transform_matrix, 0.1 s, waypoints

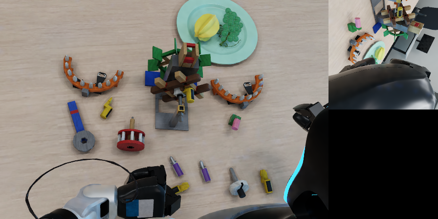R 258 -195 182, 68 57 -47, 13 53 84, 26, tips -34 68 133, -35 99 125, -59 42 53. L 137 92 63, 50 -36 -79, -43 -89 13, 25, tips 25 67 118, 25 100 120, 54 44 49. Camera 6 210 728, 41 -20 -89, -6 -98 19
right matrix: -0.725 0.135 0.676 0.258 0.628 0.532 0.568 -0.195 -0.283 0.836 -0.470 0.182; gripper: 0.026; thumb: -0.034 0.068 0.133; index: -0.035 0.099 0.125; middle: -0.059 0.042 0.053
left matrix: 0.755 -0.426 0.498 0.137 -0.271 -0.895 -0.355 0.092 0.597 0.133 -0.791 0.063; gripper: 0.025; thumb: 0.025 0.067 0.118; index: 0.025 0.100 0.120; middle: 0.054 0.044 0.049

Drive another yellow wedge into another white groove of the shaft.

right matrix: -0.723 0.138 0.676 0.258 0.630 0.532 0.565 -0.195 -0.282 0.835 -0.472 0.182; gripper: 0.032; thumb: -0.034 0.069 0.133; index: -0.034 0.099 0.125
left matrix: 0.493 -0.795 0.354 0.123 -0.617 -0.606 -0.502 0.081 0.613 0.029 -0.789 0.047; gripper: 0.024; thumb: 0.025 0.068 0.118; index: 0.025 0.099 0.120
